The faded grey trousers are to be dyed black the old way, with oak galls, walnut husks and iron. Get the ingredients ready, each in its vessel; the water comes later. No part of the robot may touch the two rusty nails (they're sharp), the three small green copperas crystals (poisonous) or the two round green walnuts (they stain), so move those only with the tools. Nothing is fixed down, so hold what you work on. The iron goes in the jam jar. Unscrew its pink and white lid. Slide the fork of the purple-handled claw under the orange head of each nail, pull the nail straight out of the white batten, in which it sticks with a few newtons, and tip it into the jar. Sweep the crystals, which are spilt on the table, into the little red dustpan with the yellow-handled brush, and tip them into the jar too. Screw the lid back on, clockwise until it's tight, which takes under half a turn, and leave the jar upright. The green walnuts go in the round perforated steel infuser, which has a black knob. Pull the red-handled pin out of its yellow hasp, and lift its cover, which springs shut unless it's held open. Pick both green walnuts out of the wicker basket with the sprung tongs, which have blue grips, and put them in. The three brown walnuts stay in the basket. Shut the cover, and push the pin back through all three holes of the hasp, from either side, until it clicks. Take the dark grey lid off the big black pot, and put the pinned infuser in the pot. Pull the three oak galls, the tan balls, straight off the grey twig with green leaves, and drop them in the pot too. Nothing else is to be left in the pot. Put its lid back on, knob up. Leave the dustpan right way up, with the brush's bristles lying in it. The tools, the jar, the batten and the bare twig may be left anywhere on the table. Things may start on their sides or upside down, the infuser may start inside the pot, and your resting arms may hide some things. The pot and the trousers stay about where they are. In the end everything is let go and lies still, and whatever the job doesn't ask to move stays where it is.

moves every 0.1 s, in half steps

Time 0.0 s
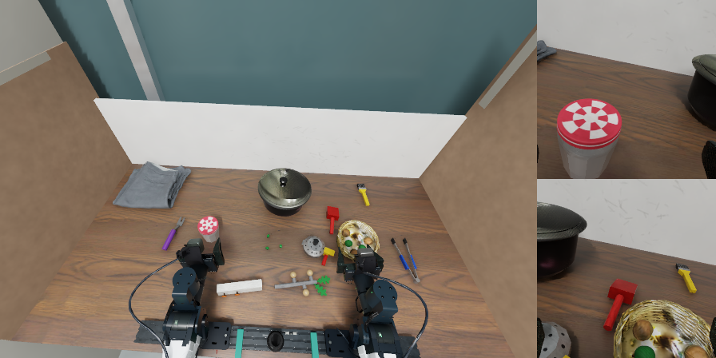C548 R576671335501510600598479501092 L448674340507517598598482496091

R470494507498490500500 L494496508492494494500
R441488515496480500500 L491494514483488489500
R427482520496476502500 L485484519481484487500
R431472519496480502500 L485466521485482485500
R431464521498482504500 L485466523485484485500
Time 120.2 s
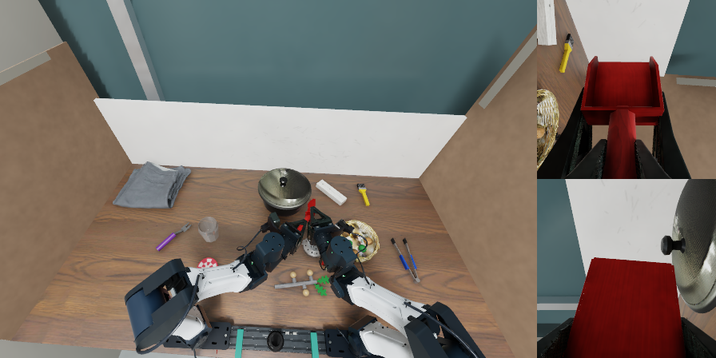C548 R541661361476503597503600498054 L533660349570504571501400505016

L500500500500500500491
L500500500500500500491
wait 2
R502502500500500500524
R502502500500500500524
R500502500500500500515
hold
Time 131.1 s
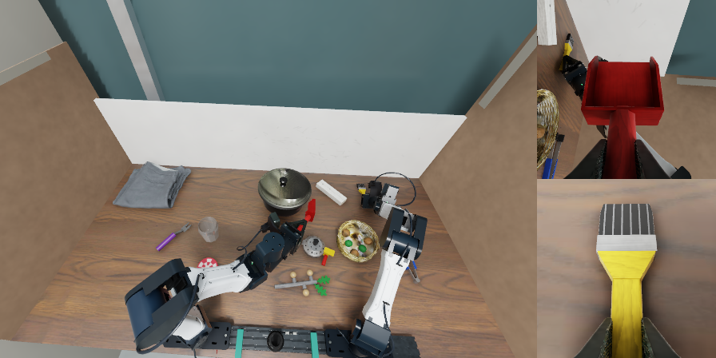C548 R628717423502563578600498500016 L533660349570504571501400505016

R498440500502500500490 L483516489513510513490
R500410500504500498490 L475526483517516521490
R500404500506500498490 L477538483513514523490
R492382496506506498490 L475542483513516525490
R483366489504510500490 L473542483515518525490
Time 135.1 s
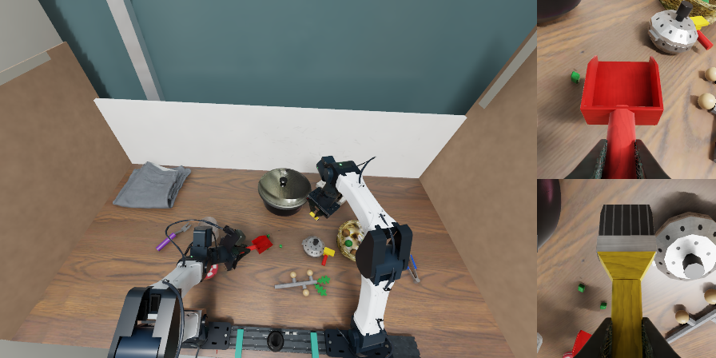C548 R548676366481598502568515428017 L485694342580550533550474417016

R424502432477524517490 L472526493527524521490
R427514438477524513490 L470528494527526523490
R437516445478520509490 L474526493523524521490
R437514449481522513490 L486532491519520513490
R435516443479522515490 L493542488512514507490
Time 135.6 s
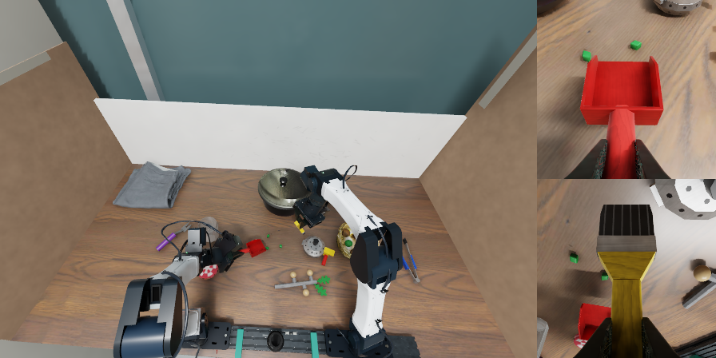C548 R532682355473596490556507418017 L479699342576557532542495409016

R435516437477522515490 L497552482504510504490
R451500448483516513490 L499548472494506500490
R460496454485516513490 L501534474490504499490
R464496460489514513490 L501518484494502496490
R464498458489512513490 L501512490494500494490
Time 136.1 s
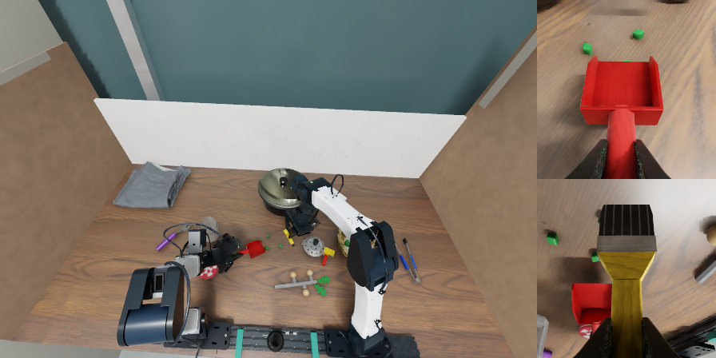C548 R523688348467593482547500412017 L478702342575557532540499408016

R468492460491510512490 L502510492492500494490
R478484467493506510490 L501510490492500494490
R487486473496504508490 L501510490492500494490
R491492478498502506490 L501510490492500494490
R495496478 L501510488492500494490
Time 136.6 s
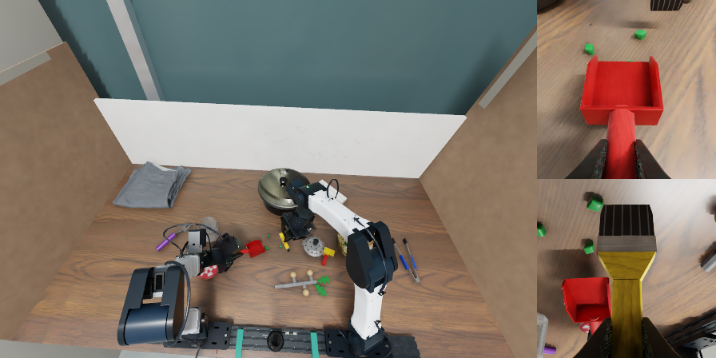C548 R519690346463591480544498410017 L478702342575557532540499408016

R495498478 L501510490492500494490
R497500478 L503510488492500494490
R497498478 L503508490494500494490
R497492480 L503504490496502494490
R497486482 L504504492
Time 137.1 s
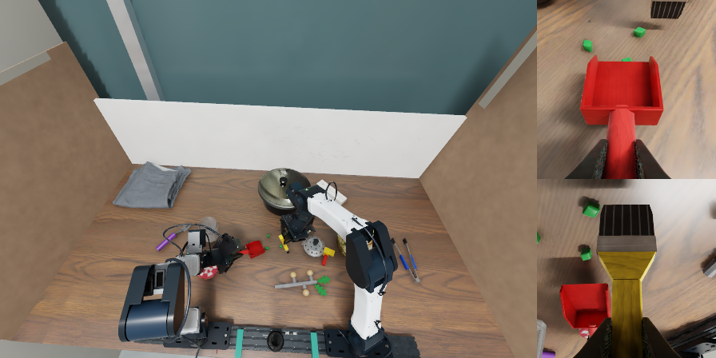C548 R519693346463591480543498410017 L478703342576557531541496409016

R497484482 L504502492
R497484482 L504502494
R497484482 L502502494
R497484482 L502504494
R497484486 L500502496
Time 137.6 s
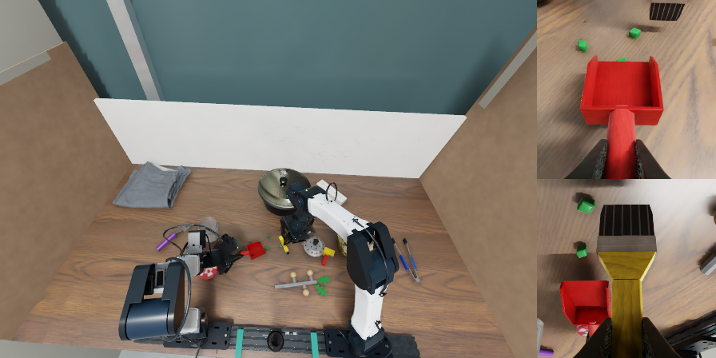C548 R519692344463591480544498410017 L478704341577556530540495408016

R498488492
R500494494
hold
hold
hold
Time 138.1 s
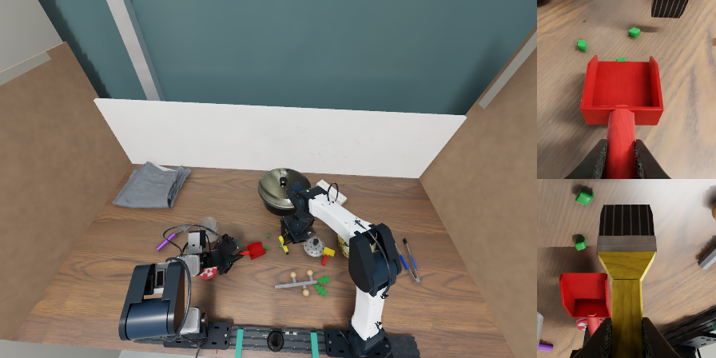C548 R518691343462590480544499410017 L478704341577556530540495408016

hold
R505474516496500504490 L510520499495496512490
R512448531494500508490 L520540501487494523490
R504454538501500510490 L516538501487492521490
R509484566497500522490 L506536502491492512490
R514510573484498531490 L500530502496496504490
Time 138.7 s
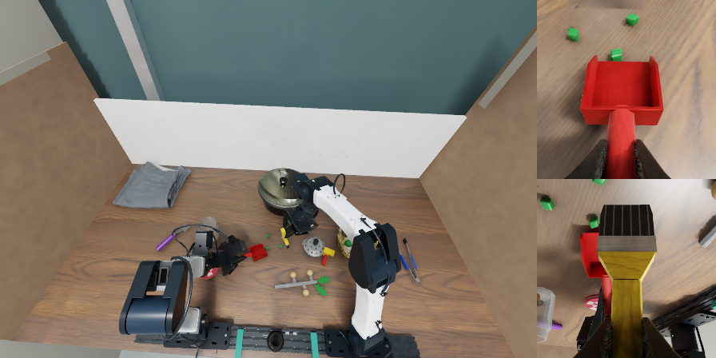C548 R519682348455587478543499410017 L481708341573562529540496409016

R518534581484496535490 L502522498498500500490
R516552575488496533490 L502512498
R508570542491494520490 L502504500
R505582516494496508490
R504568504496496502490
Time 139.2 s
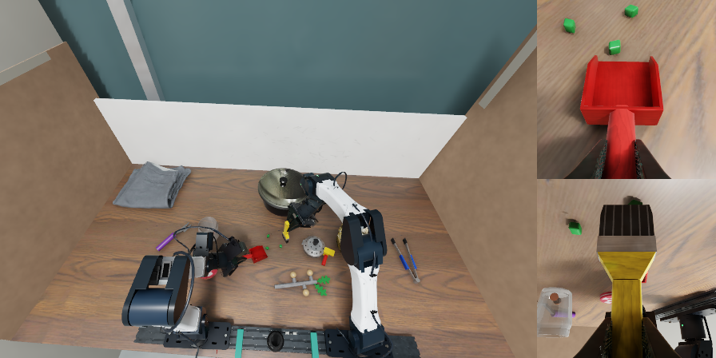C548 R522692357445579472544498410017 L481710340573562529540495409016

R504564494490498499490
R500560496492500498490
R494546496496500500490
R490526495498500500490
R482516493
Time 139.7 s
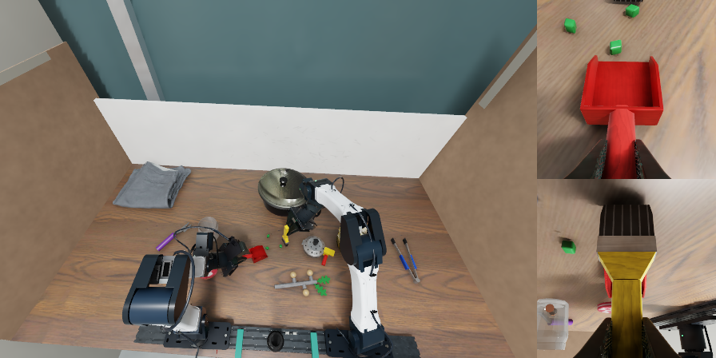C548 R522698356445579472544499410017 L481710340573562529540495409016

R476510491
R467506488
R461502484
R455502480
R453502478
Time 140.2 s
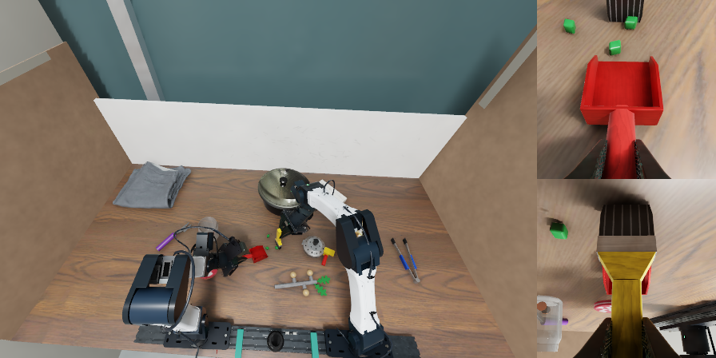C548 R514698353445579472545500411017 L481710340573562529540495409016

R457502480496504500490
R465502484496506498490
R473502485496506498490
R484502491496504498490
R486502495
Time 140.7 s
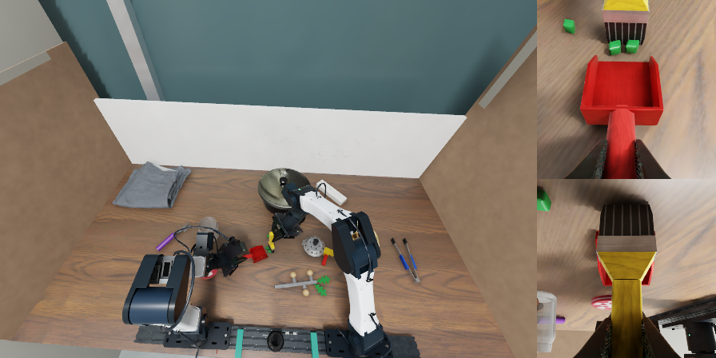C548 R507698350445578471545498410017 L481710340573562529540495409016

R486502497
R484502497
R482504495
R484504495
R488504495500502500490
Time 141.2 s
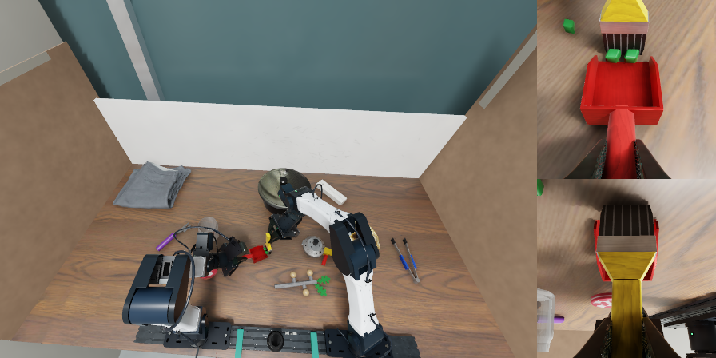C548 R504698349445578471544498410017 L481710340573562529540495409016

R492504496
R496504500
hold
hold
hold
hold
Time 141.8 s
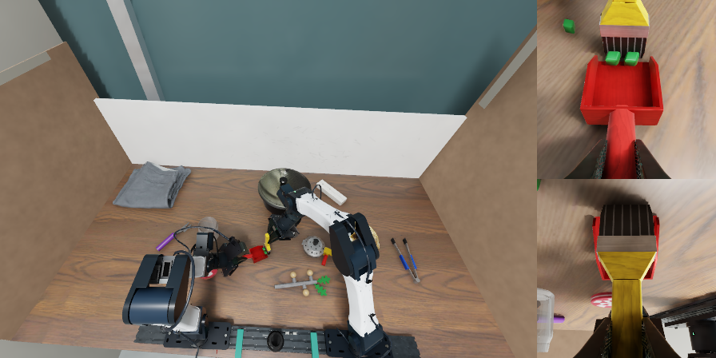C548 R503698348445578471544498410017 L481710340573562529540495409016

hold
hold
hold
hold
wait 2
L500502500
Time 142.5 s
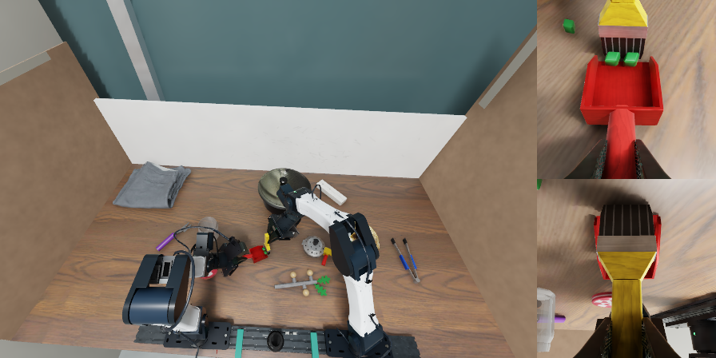C548 R503698348445578472544498410017 L481710340573562529540495409016

L500504500
R496500498 L500504500
R490498495 L500504498
R482496491 L500504498
R477494489 L498504498
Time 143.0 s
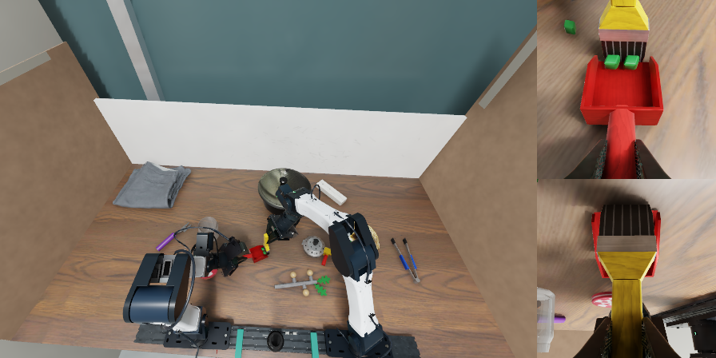C548 R502698348445579472543498410017 L481710341573562529540496408016

R471494485 L498504498
R465494484 L500504498
R463492482 L500504498
R475496483 L498504498
R477496485
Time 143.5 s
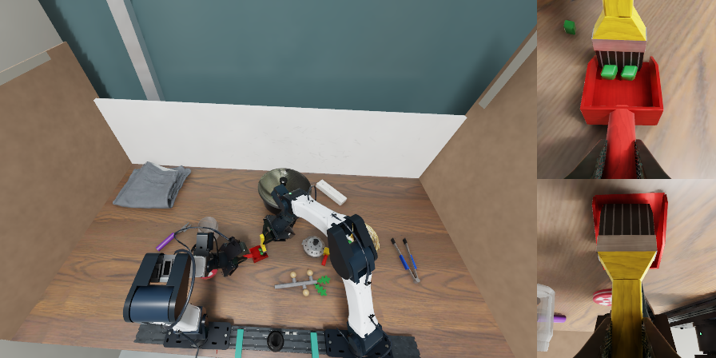C548 R499697347445579473543499410017 L481710341573561529540496408016

R475498483
R473498481
R471498481
R481498487
R492498494
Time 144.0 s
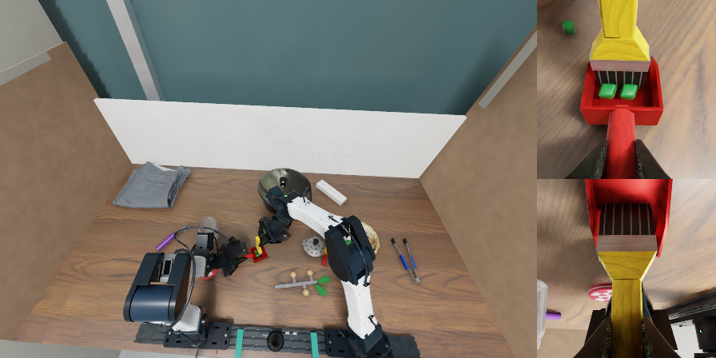C548 R495697345445579472544499410017 L481710341574561529540495408016

R496500496
R496500496
R496500496
R496500496
R496500496
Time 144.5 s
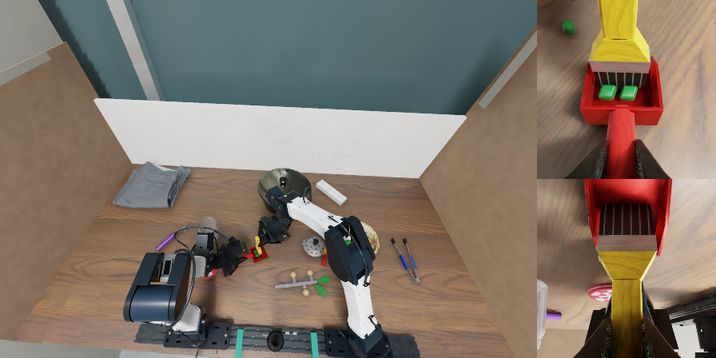C548 R494697345445579472544498410017 L481710341574561529540495408016

hold
hold
hold
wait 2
R519478511
R537456522
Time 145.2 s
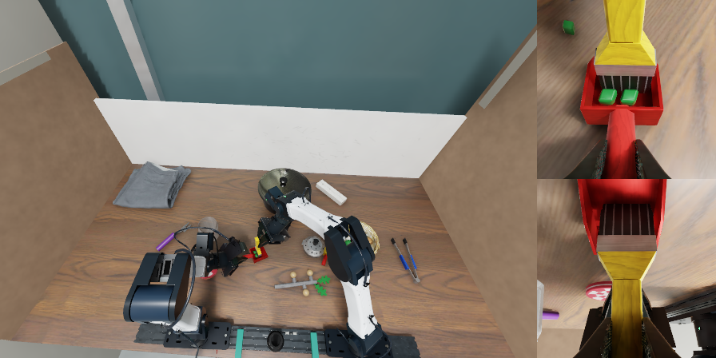C548 R495696344446579470544496410017 L481710340574561528540495408016

R531454524
R534456540508502494490
R534460542505504484490
R525456557513506471490 L499480510504498502490
R521462567516510461490 L499458520508498502490
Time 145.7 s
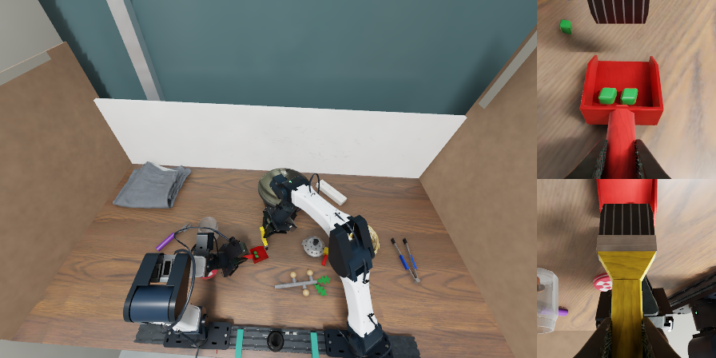C548 R500685349451583471541493409017 L481710340574562528540494408016

R524486575520514455490 L499460526508498502490
R526504581522518451490 L500468534510498499490
R523546565516516453490 L503472556510496498490
R520580549512514457490 L504474572510492498490
R520584533508512464490 L506474576510490498490
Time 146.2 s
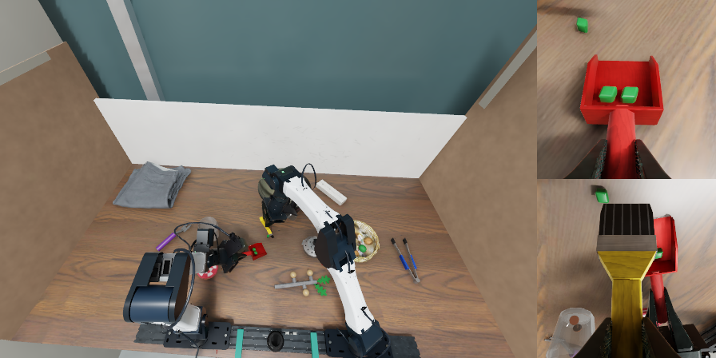C548 R502688361470594482531492405017 L480709344571564529543493410016

R515584523507508472490 L508474574510492498490
R513582513505506476490 L510474572510492496490
R510576507501504480490 L509474566510494496490
R508548502501502488490 L510480546508498496490
R506524502506502496490 L509484530508500496490
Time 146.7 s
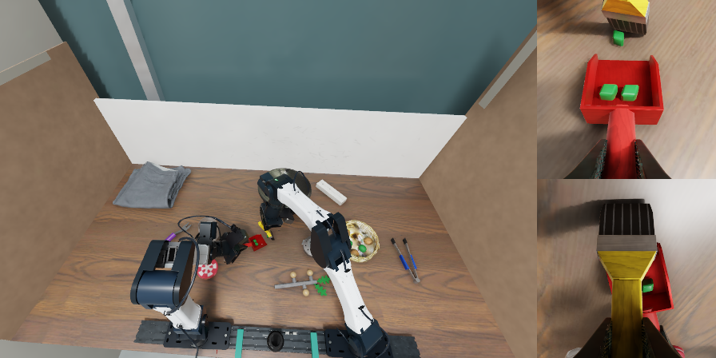C548 R501699363476596486528493404017 L480710352569564533547494412016

R502514500506502498490 L509496518506502496490
R500518496 L508504510504502496490
R500518496 L508506506
R502518498500498500490 L506502504
R506516500496500504490 L506500500
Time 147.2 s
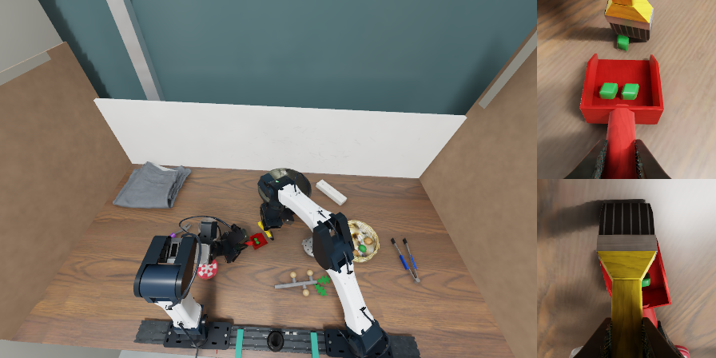C548 R501699363475596488526495404017 L481710354570562534547496412016

R500514496493500514490 L504500500
R493510488491500520490 L504500500
R489508483487498527490 L504500500
R491510480487498521490 L504500500
R491508486493496510490 L504500500
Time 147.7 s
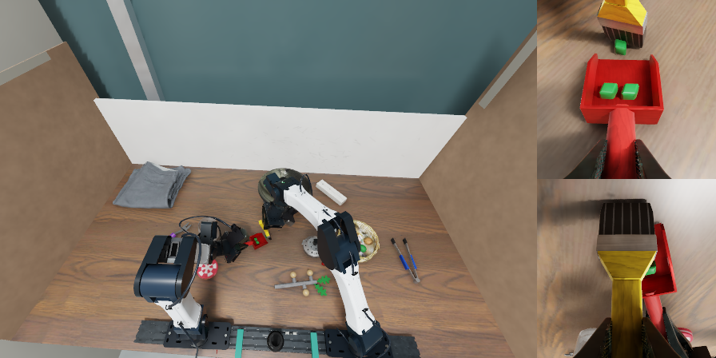C548 R500699364463592488524497403017 L481710354571562534547496412016

R492506492500494500490
R492506494504492496490
R496506498504494496490
R502506502504496496490
R506506506504496496490
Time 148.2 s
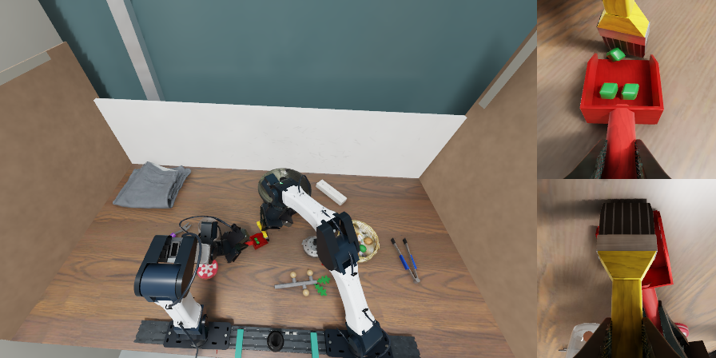C548 R498699362462592487525496403017 L481710354571562534547495412016

R506506506504496496490
R506506506504496496490
R504506506504498496490
R504504506
R504504504
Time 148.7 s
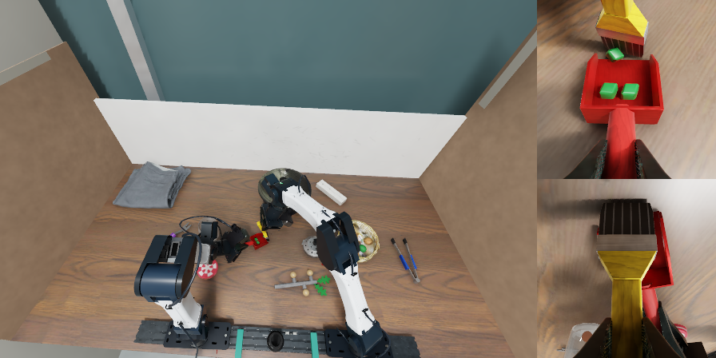C548 R498699362463592487527497404017 L481710354571562534547495412016

R504504504
R502504504
R502504504
R504504504
R502504502
R502504502
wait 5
R500498502
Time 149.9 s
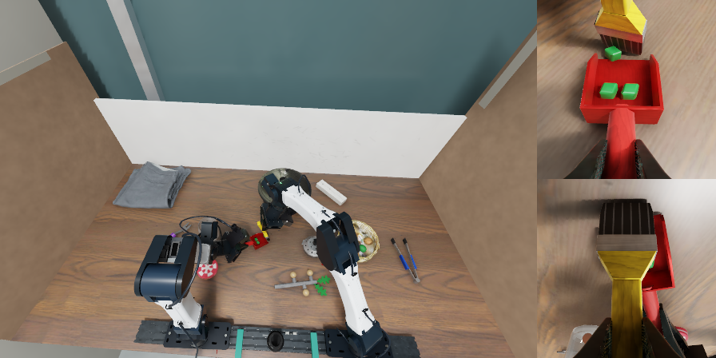C548 R499699363464592488527498404017 L481710354571562534547495412016

R500494502
R498494498
R494494492498498500490
R487494489
R481492485
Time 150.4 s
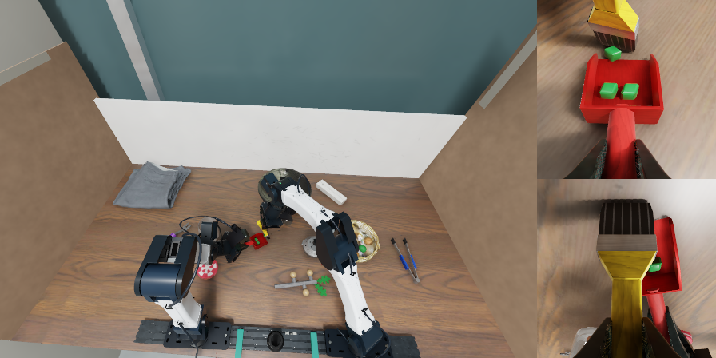C548 R498699364465593490527499404017 L481710354571562534547495412016

R475492481
R471490477496500504490
R467490474494500504490
R462490470492500506490
R458488468492500506490
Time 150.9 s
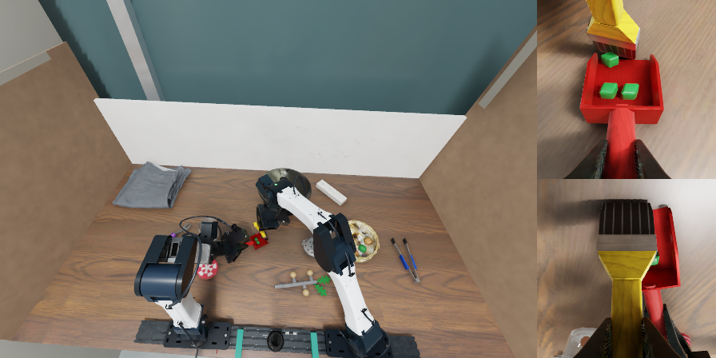C548 R496699362468594491528500404017 L481710354571562534547495412016

R460488470492502506490
R456486470490502508490
R458486470491500512490
R456484468489500515490
R452484464489498515490
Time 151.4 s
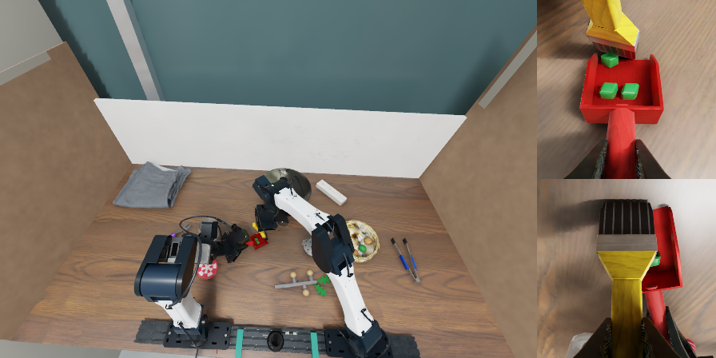C548 R495700362471596493527501404017 L481710354571562534546495412016

R448484461489498517490
R444482459489498517490
R444482459487498519490
R446482461487496519490
R446480461485496521490
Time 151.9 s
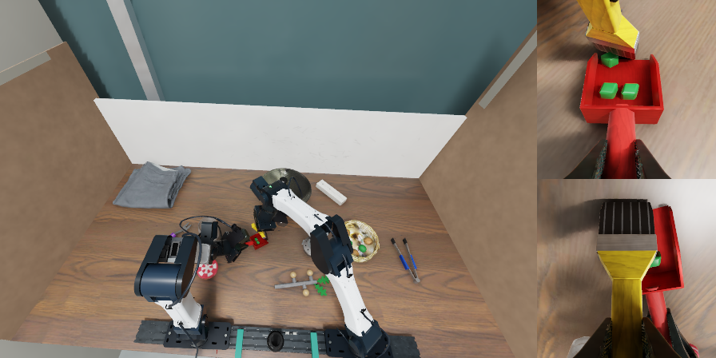C548 R494700362474596495526502403017 L481710354571562534546495412016

R446480461485496523490
R448480461485496523490
R448480459485496523490
R450480460483494523490
R450480460483494523490
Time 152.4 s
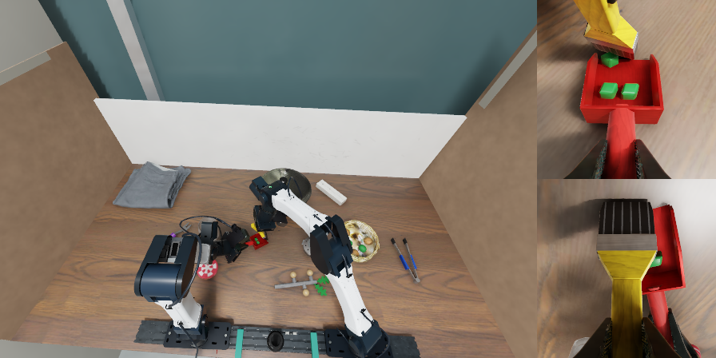C548 R494700362474596495525502403017 L481710354571562534546495412016

R450480460483494523490
R458484464485496521490
R464486468485494519490
R471488475489494517490
R500492500496500506490
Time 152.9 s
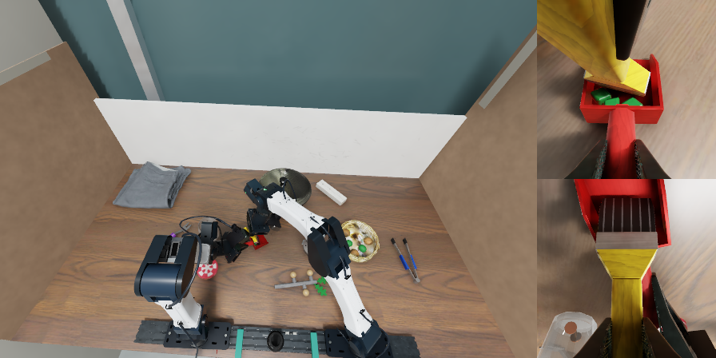C548 R487698356467594489528498404017 L481710354571562534546495412016

R506492506
R506492506
R506494506
R504494504
R504494502
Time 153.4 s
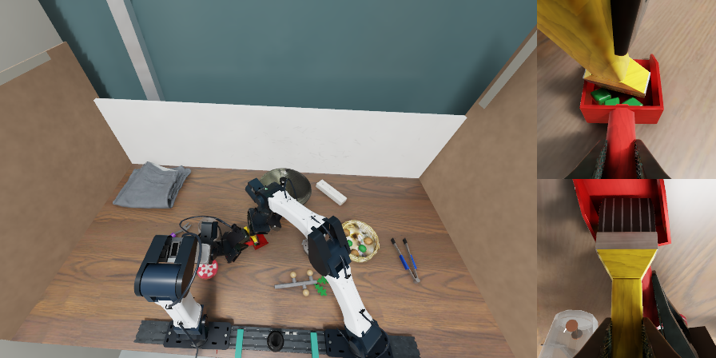C548 R487698356465593487528497404017 L481710354571562534546495412016

R502494502
R502494502
R502496502
R502494500
R519474511504500502490
R537452524508500506490
R535448526510500505490
R537458526508500502490
R537478522506502494490
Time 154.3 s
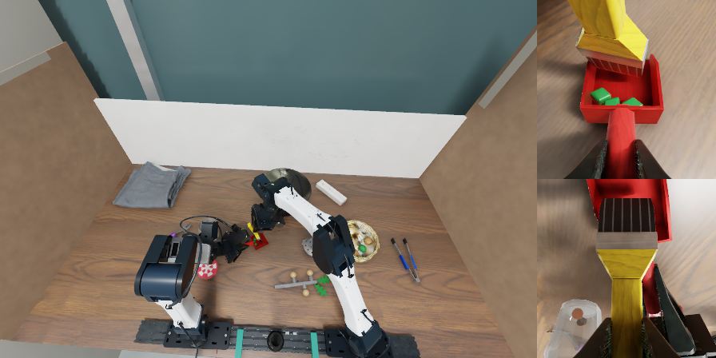C548 R490694358461591486529497404017 L482710354571562533546495411016

R539470524506502492490 L494470504502498500490
R545456526508502492490 L488442507504496500490
R563436513510502494490 L478410507510494498490
R582424492512502493490 L473388515520494495490
R560444493510502492490 L463376522528492493490
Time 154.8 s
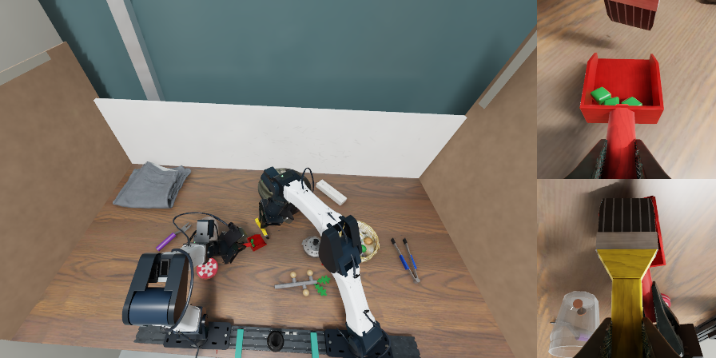C548 R498684358460591485529496404017 L479702350570564532550489414016

R528472503510502492490 L461378518528492493490
R508508510505502490490 L469398514526494493490
R508518510503504488490 L467400514526494493490
R512518509503504488490 L462398508524494493490
R512518509503504488490 L464404508524494493490
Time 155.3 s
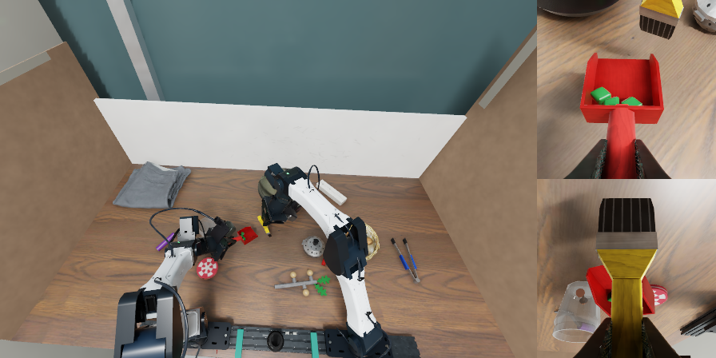C548 R499680357459590486529498404017 L470688349568561541558490419016

R514520509501504486490 L454408508530492493490
R514518509501504486490 L442416499530488493490
R513518511503504488490 L450428499528492495490
R513520511503504488490 L446434499532490494490
R512518505501504488490 L436444495532488494490
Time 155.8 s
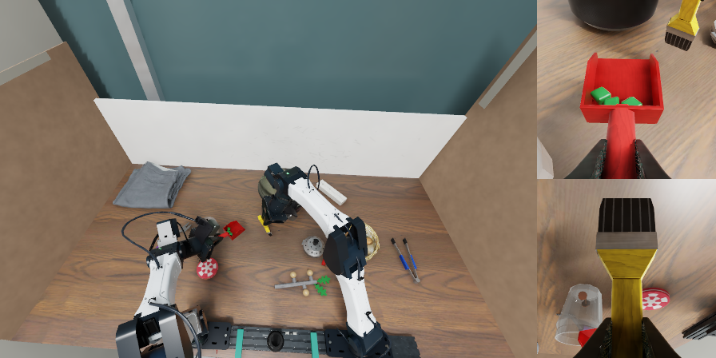C548 R500681358461591488528499404017 L458680347564555554568492427016

R508516504500502492490 L442452493528488495490
R504508502 L443462489526490495490
L435468487526486495490
L439472491526488497490
L437478491526488497490
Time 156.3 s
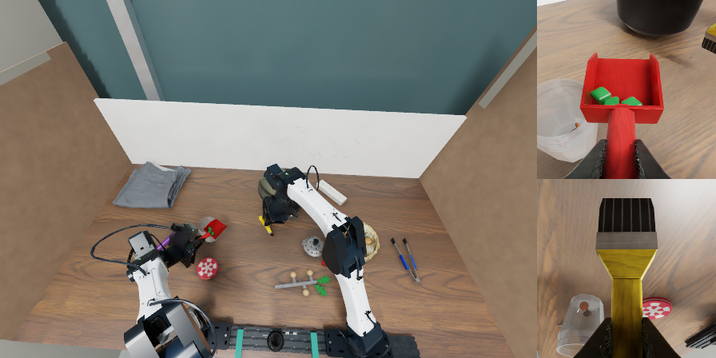C548 R501683359464592488527498404017 L443679344557549566579492439016

L433480487526486497490
L435480489526486499490
L433482489526486503490
L433486491526486505490
L434486493526486505490
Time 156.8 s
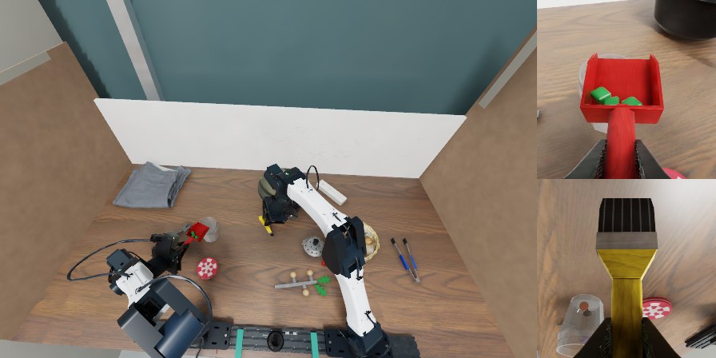C548 R501683359464592488527498404017 L429682340548543576587491451016

L456480498524492507490
L462482500520494507490
L464484500518494507490
L462488500514492505490
L464486502514494507490
